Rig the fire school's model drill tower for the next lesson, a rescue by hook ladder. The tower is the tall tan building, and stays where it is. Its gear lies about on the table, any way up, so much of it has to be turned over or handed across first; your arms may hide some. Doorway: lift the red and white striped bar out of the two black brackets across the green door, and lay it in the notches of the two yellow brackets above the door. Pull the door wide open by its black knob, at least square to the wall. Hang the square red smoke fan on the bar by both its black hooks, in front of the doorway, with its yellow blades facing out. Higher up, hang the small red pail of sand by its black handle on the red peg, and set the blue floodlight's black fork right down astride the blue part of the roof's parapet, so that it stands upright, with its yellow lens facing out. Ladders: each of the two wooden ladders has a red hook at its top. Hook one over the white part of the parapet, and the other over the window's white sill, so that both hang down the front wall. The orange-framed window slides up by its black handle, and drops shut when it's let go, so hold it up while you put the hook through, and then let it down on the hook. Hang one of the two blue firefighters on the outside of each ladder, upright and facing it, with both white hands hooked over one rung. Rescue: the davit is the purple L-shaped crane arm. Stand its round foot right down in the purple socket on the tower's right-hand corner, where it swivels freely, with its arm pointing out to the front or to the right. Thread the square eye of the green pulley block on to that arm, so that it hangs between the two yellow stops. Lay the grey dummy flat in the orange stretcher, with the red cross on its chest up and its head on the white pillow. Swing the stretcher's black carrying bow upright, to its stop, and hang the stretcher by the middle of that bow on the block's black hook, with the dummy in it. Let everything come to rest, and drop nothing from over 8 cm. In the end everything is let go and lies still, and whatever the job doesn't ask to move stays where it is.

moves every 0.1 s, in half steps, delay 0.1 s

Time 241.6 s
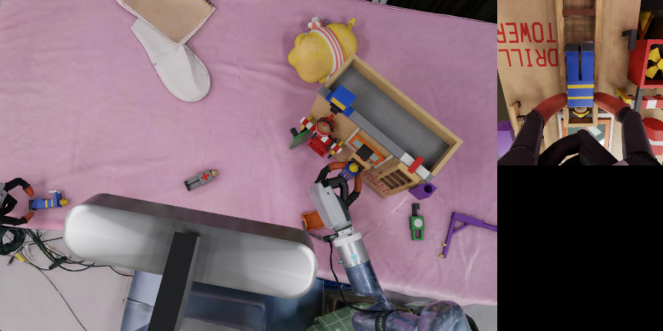C579 R555751292566508575425499566028e579694212 L371772277553585505489501599037e365675223

R497514496
R497512496
R497512496
R497508496
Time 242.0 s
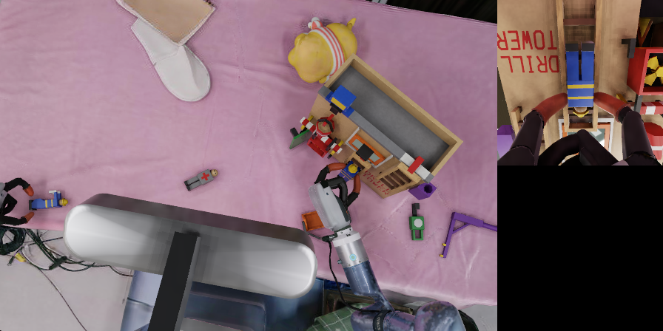C579 R555753292566508575425499566028e578695211 L371772277553585505489501599037e365675223

R497504496
hold
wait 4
L504504501
L506508501
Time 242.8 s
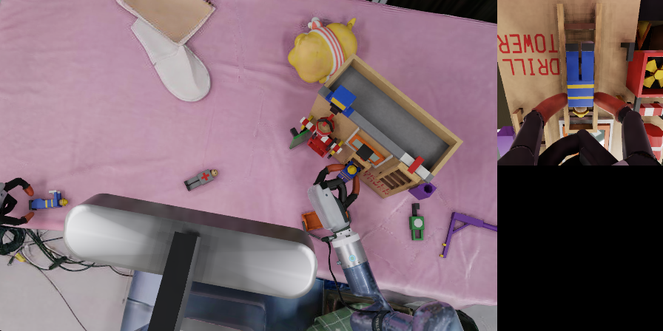C579 R555754292566509575425499566028e578696211 L371773277553584505489501599037e365675223

L508510501
L507510503
L509510502
L507508503
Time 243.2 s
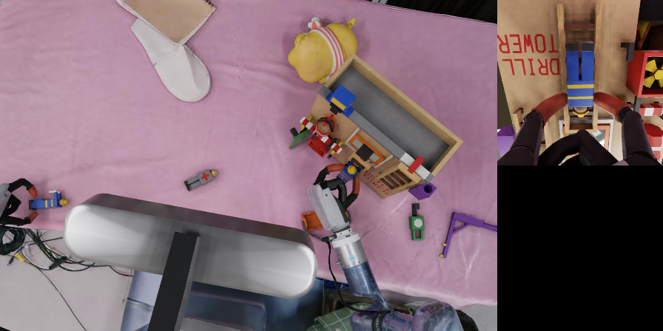C579 R555754292566509575425499566028e578696211 L372775277553584505489501599037e366677223

L507510503
L507510503
L508510501
L507510503
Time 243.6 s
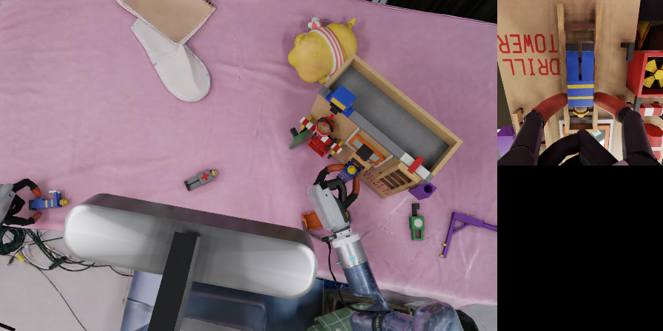C579 R555754291566509575425499566028e578696211 L374777277553584505489501599037e367679223

L507510503
L506508501
L504502501500500500460
L500500502500500500460
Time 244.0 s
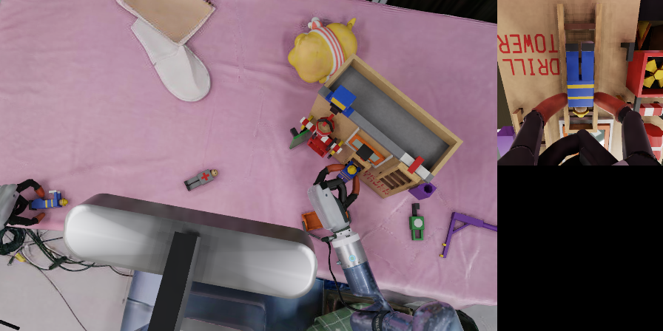C579 R555754291566509575425499566028e578696211 L375778277553584505489501599030e367681223

L500498502500500500482
L500498502500502500481
L500498502502502500481
hold
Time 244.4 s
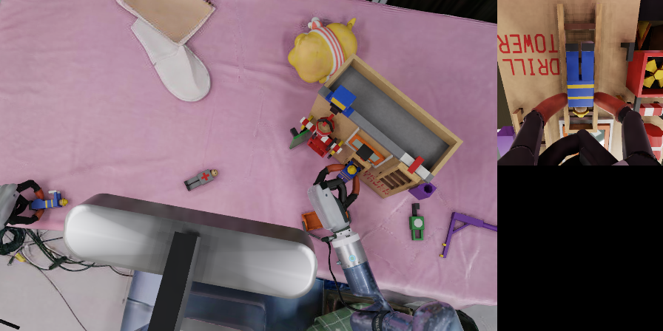C579 R555754291566509575425499566028e578696211 L375778277553584505489501599022e367680223

hold
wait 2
R500500500500500500520 L500482500
R500500500500500500520 L500464500
R487498486500500500516 L512454512502500491490
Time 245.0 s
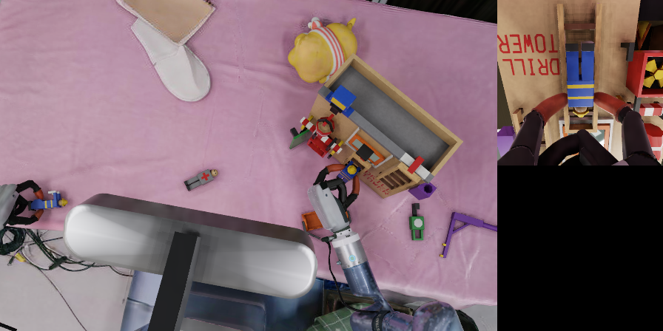C579 R555754291566508575425499566032e578696211 L375776277554584505489501599022e367679223

R472498471500500500505 L528456519505498483490
R465498466 L551470521506500479490
R466498468 L565480521505500475490
R468498471500498502500 L568486518506500477490
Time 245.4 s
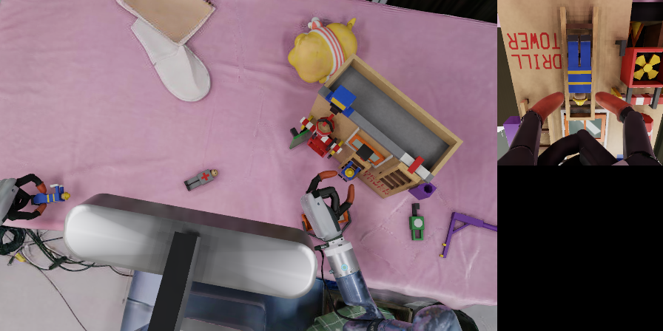C579 R550753286566508575425499566037e578697209 L382769280564577508488500599022e366675225

R460492473498494502505 L568488514504502479490
R455486476498492502505 L570488514504502477490
R451482477499492504500 L572488515504502477490
R471488487 L545492510501500486490
